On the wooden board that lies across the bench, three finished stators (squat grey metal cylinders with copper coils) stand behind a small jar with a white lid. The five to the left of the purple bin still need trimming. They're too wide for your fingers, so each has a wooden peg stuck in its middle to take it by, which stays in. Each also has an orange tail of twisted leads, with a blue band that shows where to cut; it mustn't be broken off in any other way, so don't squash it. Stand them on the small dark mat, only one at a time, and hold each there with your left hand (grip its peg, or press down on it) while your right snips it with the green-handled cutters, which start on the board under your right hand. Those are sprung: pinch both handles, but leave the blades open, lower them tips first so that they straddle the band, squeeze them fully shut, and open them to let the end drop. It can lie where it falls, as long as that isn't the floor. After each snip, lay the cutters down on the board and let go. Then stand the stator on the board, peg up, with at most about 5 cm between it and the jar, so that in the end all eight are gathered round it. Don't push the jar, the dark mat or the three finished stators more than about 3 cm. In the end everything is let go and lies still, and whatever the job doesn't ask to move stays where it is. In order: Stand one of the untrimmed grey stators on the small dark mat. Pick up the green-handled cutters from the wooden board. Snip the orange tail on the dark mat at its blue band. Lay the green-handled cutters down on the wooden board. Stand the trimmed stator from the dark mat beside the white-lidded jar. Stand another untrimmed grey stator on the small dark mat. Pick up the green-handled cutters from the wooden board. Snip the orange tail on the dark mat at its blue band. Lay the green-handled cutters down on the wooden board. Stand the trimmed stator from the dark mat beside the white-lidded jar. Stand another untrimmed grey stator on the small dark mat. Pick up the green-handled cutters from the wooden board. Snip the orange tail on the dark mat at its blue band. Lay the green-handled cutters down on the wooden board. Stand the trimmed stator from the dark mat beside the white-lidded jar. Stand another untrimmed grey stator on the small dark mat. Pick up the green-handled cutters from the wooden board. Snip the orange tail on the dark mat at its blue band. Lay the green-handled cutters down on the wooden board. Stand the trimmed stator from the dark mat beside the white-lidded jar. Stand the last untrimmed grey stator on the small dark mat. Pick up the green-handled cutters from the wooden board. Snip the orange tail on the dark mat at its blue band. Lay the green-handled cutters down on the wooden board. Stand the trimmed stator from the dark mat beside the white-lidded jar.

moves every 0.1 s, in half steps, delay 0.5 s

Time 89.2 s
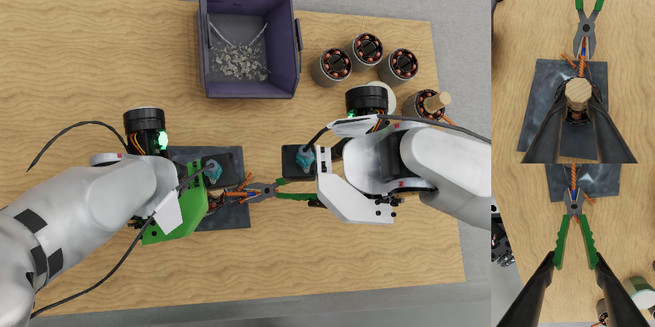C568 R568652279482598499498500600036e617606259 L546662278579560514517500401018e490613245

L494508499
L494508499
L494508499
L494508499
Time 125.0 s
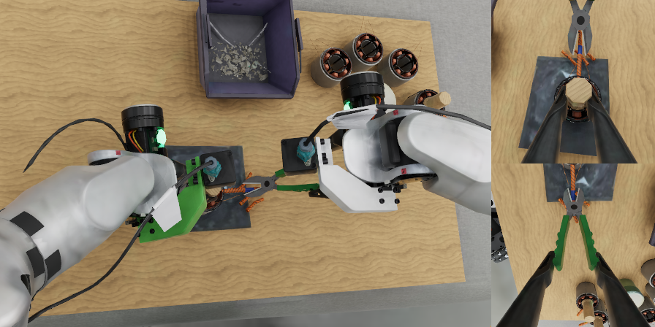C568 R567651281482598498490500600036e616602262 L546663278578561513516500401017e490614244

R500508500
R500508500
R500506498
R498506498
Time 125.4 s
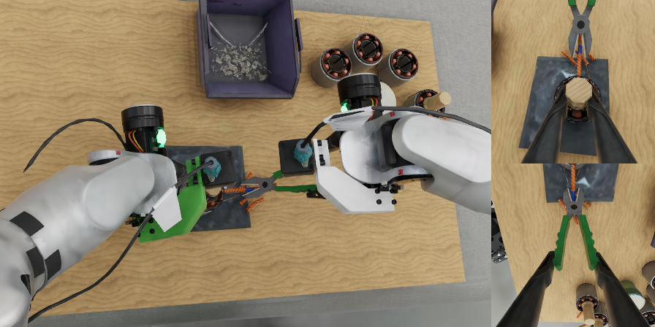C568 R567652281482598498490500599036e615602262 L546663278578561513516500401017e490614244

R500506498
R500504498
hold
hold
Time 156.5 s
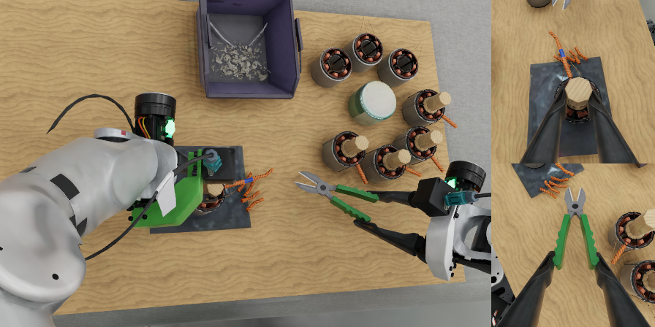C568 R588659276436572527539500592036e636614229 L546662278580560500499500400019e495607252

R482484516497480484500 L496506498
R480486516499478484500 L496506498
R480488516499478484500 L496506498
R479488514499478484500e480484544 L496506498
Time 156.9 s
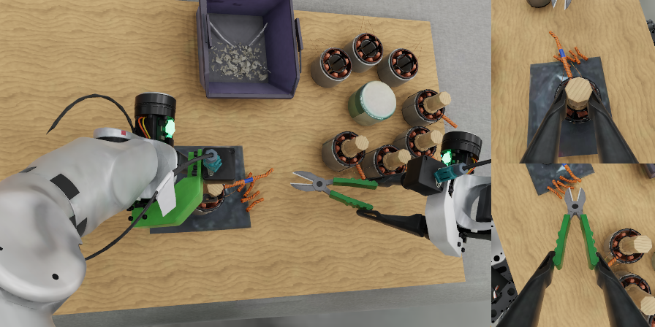C568 R586655279442580514524500597036e635612236 L546662278580561500499500400019e495607252

R477488512501480484500e480478544 L496506498
R481488514501482484500 L496506498
R479490512501482486500 L496506498
R479492508501484486500 L496506498
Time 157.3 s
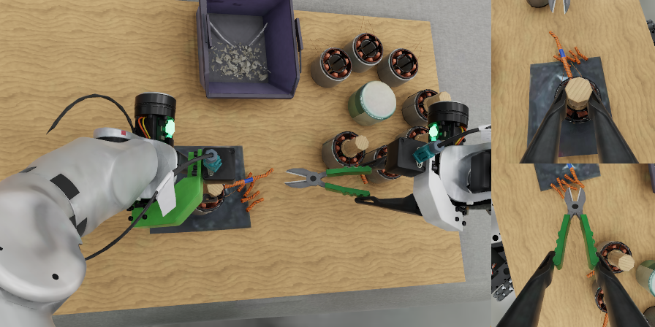C568 R583652281450586505511501599036e632611243 L546662278580561500499500400019e495607252

R481494506501484488500 L496506498
R483494507503486490500e484480525 L496506498
R485494507503488492500 L496506498
R486496505503490492500 L496506498
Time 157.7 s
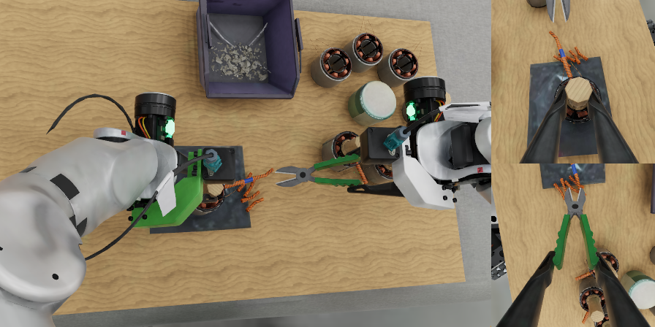C568 R579650284460592498496500600036e627608251 L546662278580561500499500400018e495607252

R488496505501492492500 L496506498
R488496503501492494500 L496506498
R490496503503492494500 L496506498
R490498503502494496500 L496506498
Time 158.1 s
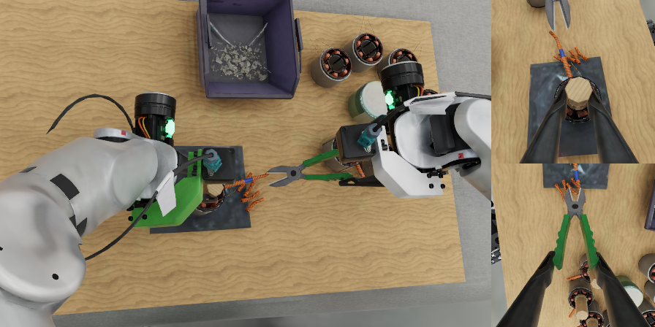C568 R575649285469595495485500599036e623606256 L546662278580561500499500400018e495607252

R492498503502494496500 L496506498
R492498501500494496500 L496506498
R492498501500496496500 L496506498
R494498501502496496500 L496506498
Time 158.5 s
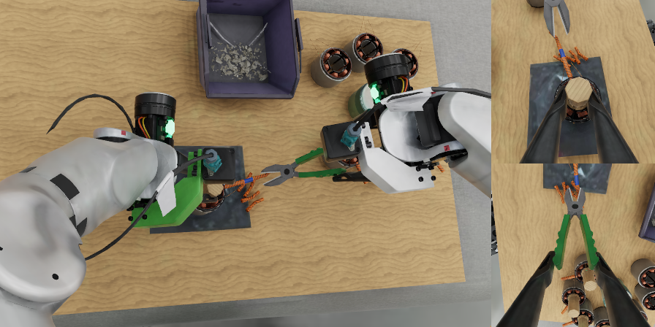C568 R572649286474596494478500598036e619604259 L546662278580561500499500400018e495607252

R494498501502496496500e491482511 L496506498
R494498501e491478511 L496506498
R496496504502496496500 L496506498
R494498501 L496506498
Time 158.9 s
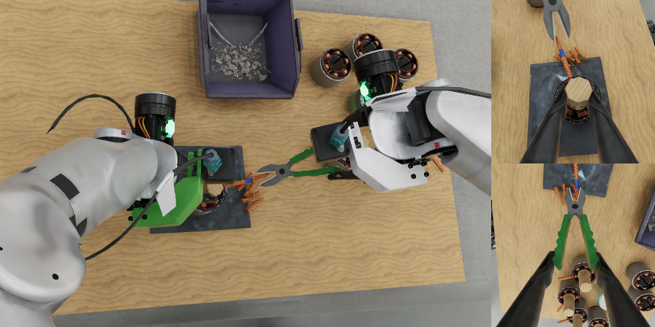C568 R571648286477597494475500597036e617602261 L546662278580561500499500400018e495607252

R494500501500496498500 L496506498
R494500501 L496506498
R494500501500498496500e491482509 L496506498
R494498501500496496500e489478509 L496506498
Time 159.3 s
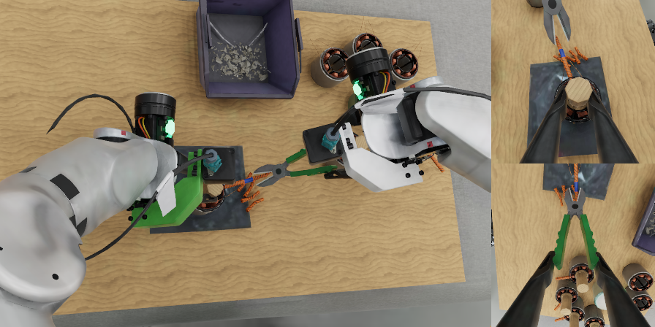C568 R570648286479598494473500596036e616600263 L546662278580561500499500400018e495607252

R496496504 L496506498
R494498501502498498500 L496506498
R494500499 L496506498
L496506498
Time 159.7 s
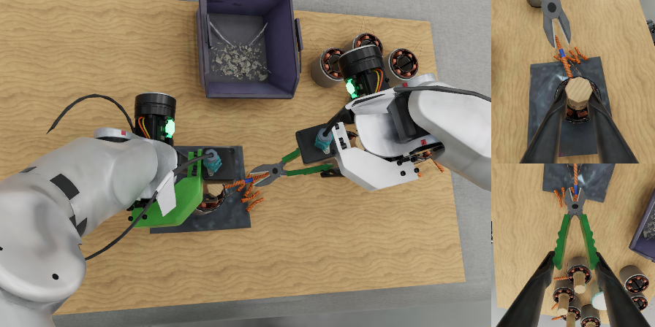C568 R568648286482598493470501595036e614599264 L546662278580561500499500400018e495607252

Re496488504 L496506498
Re496488504 L496506498
L496506498
L496506498
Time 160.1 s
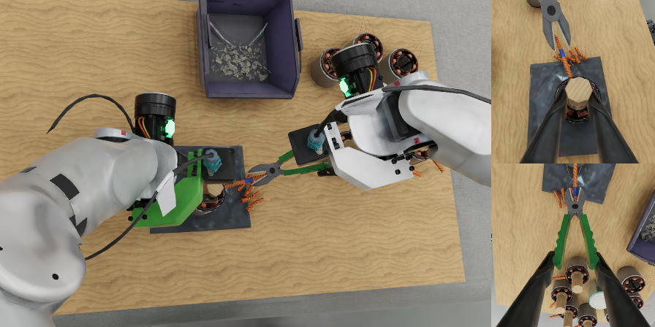C568 R567648286483598494469500595036e613596265 L546662278580561500499500400018e495607252

L496506498
L496506498
L496506498
L496506498
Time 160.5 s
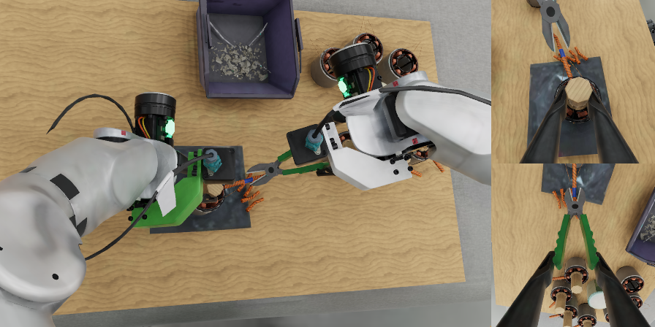C568 R567648286483598495469500595036e612595265 L546662278580561500499500400018e495607252

L496506498
L496506498
L496506498
L496506498
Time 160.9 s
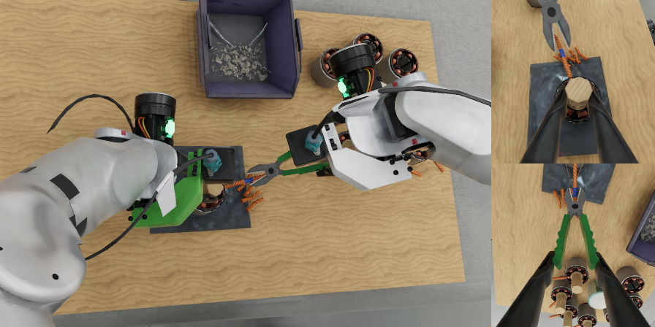C568 R567648286483598494468500595036e612595265 L546662278580561500499500400018e495607252

R498504500 L496506498
R498508500 L496506498
R500510500 L496506498
R500510500 L496506498
R500510500e493490505 L496506498
R500508500e491486505 L496506498
R502504502 L496506498
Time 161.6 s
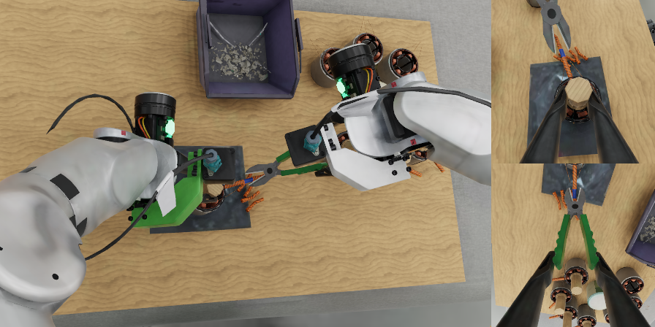C568 R566648286483598495468500595036e612595265 L546662278580561500499500400018e495607252

R500506500 L496506498
R500506500 L496506498
R500508500 L496506498
R500508500e492490503 L496506498
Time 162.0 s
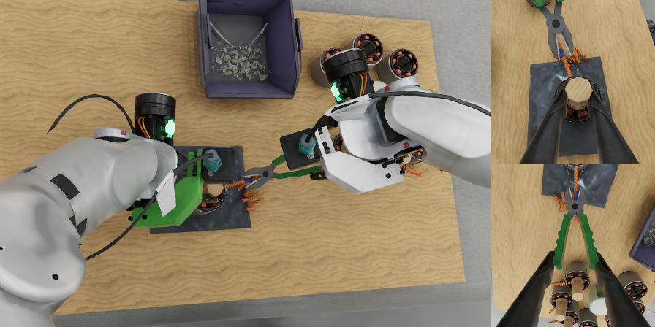C568 R566650286483598494468500595036e611595266 L546662278580561500499500400019e495607252

R500508500e491486505 L496506498
R502504504 L496506498
R502504502 L496506498
R500506500 L496506498
